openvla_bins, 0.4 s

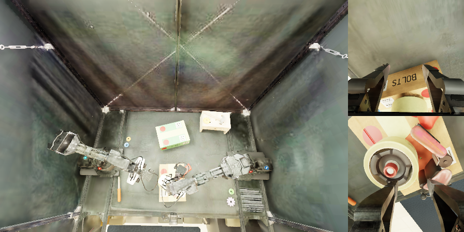R -15 399 862, -5 37 93, 88 46 -14, 42. L -201 360 951, 22 51 83, 38 -83 41, 53. Camera 1137, 1 -44 -90

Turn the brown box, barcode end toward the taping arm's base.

146 141 124 142 102 81 222 136 123 130 128 128 128 253
